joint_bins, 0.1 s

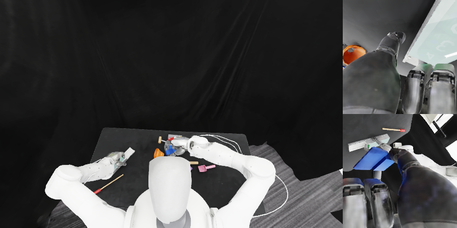R joints 99 -46 -16 102 -66 4 4, 413 17 229, -29 65 -70, -91 -41 0, 28, tips -34 -76 201, -33 -112 199, -19 -75 100, -1 -79 94, 18 -86 82. L joints 110 -57 -66 90 -58 -30 -4, 455 339 21, 13 -31 -94, 91 40 0, 41, tips -47 70 199, -46 120 199, -27 76 99, -7 78 93, 13 87 85. Camera -89 -5 1209, 64 0 -77, 1 -100 0

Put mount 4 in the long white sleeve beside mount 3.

120 141 131 112 148 133 135 39 128 128 128 128 128 128 128 128 128 128 128 128 128 128 128 131 128 128 129 128 130 127 112 128 128 128 128 128 128 128 128 128 128 128 128 128 128 128
